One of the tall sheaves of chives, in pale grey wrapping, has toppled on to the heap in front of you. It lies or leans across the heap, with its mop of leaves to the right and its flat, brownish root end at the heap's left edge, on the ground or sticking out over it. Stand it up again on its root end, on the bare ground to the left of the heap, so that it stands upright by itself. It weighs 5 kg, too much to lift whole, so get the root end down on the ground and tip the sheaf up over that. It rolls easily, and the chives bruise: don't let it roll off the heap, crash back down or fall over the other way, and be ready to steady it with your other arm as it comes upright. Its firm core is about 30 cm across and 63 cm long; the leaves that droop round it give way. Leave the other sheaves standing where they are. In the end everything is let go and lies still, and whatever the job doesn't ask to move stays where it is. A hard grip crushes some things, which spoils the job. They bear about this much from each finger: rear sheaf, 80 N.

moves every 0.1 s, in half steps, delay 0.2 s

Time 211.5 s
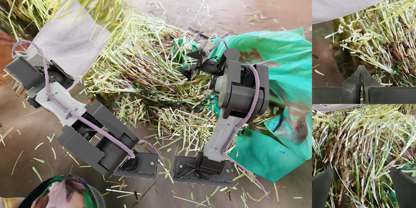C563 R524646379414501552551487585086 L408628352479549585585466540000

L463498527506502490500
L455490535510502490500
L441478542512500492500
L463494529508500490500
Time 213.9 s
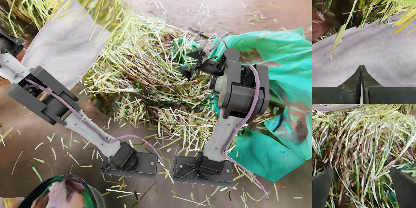C563 R524646379414501552551487585086 L355615391474521594586460533000

L477584551496500486500
L475590553496500486500
L468598561496500488500
L485604550492500486500
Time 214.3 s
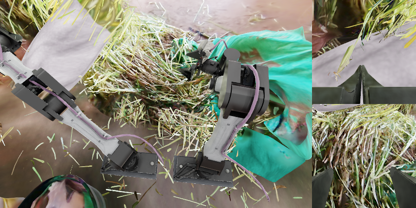C563 R524646379414501552551487585086 L349619398474518595586460531000

L501600536492500486500
L513584526492502486500
L515574522492502488500
L517588520490502486500
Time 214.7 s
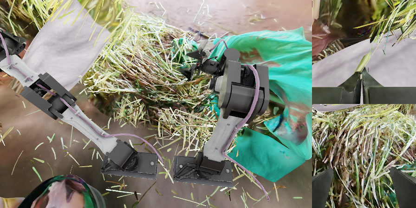C563 R524646379414501552551487585086 L346626403474519595586459531000

L517598522488502484500
L516594518488502484500
L514584516490502484500
L512582512490500484500
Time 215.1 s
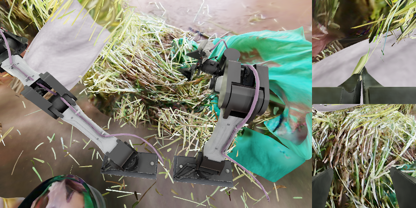C563 R524646379414501552551487585086 L347628404475519595586459531000

L512582512490500486500
L512582512490500484500
L512574512490500486500
L510560510492500488500
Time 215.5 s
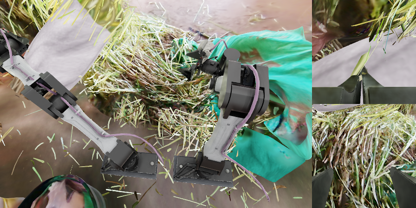C563 R524646379414501552551487585086 L347631404476521595585458531000

L508554508492500490500
R474486499502502498490 L524556515494508488500
R448470497504504496490 L540558519494514484500
R448468495504506496495 L542558519492516484500
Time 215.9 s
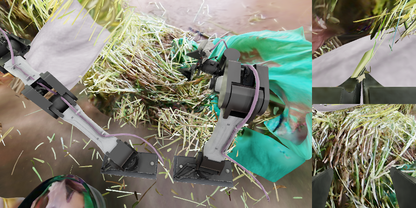C563 R524646379415501552551487585082 L347632405475521595585457532000

R440466496506508496489 L555562523493522480500
R440472496504510496489 L569564530495528478500
R448482499502510498494 L573564532495530478500
R446474499504510496489 L577566524493528478500
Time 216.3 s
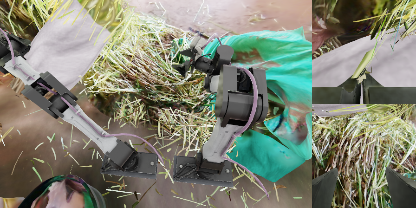C563 R514639377415501552552484584066 L347632405475521595584456531000

R444474501502512496489 L584570518491528476500
R450476499502512496493 L586570516489528476500
R448472499506512496489 L594574508485528474500
R444474501504514496489 L600578501483530472500
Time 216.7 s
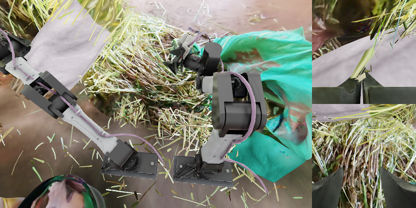C563 R503634376416501554553481583055 L347632405475519595585457531000

R450482501502512496494 L600578503483530472500
R448476501504512494489 L600582501483530472500
R446468505504514494489 L604580497481530471500
R452466507506512496494 L604580497483532470500
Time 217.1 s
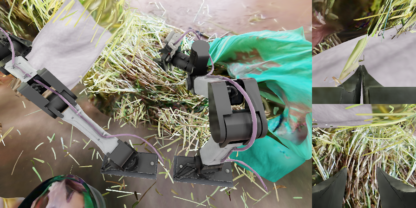C563 R494630375418503557555479581040 L350631402473521594584457533000

R448452513512512496491 L606580493481532469500
R443446519512514496491 L612582485479530467500
R448452515510510496494 L608582487481530467500
R446448517512512498491 L610584485481530467500
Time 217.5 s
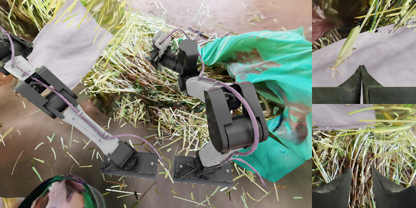C563 R483627374419505559556478579026 L353630398472525593583458536000

R441446518512512498492 L610588483481530467500
R448452517510510498500 L608590487481530467500
R443456521510512496493 L608590485481530469500
R437464524508514496493 L611592481479530469500
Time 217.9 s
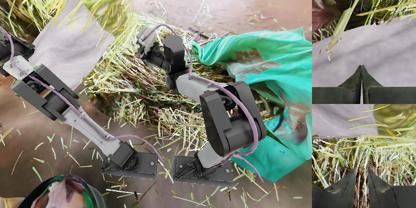C563 R473621374420503560558473577017 L358629393473528592583458538000

R443472523508510496500 L606594485479530469500
R439482526504510496500 L604596483479528469500
R435492532502512494500 L605596481481528471500
R439494528502510494500 L600596485481526471500
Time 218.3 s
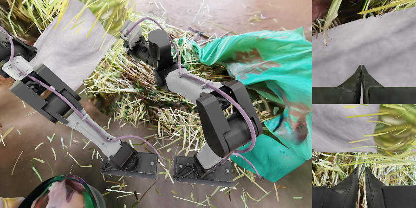C563 R464614375422501563560469574010 L363629389474532591583459538000

R437492528502510494500 L602598485481526471500
R433490534502512494500 L603600481479524471500
R439492530504510496500 L596598487479524471500
R435496530504510496491 L598600483479524471500
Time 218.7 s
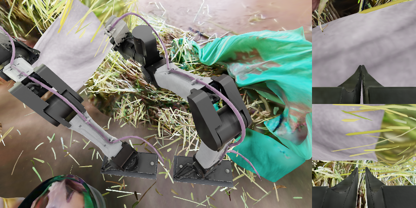C563 R453611378424502565561467572010 L368629384475535590583460539000

R431498536502510494491 L603600479479524471500
R437500532502510494500 L603600481479524469500
R433500532502508494500 L603600479479524469500
R429500536504508494500 L607600477479524469500
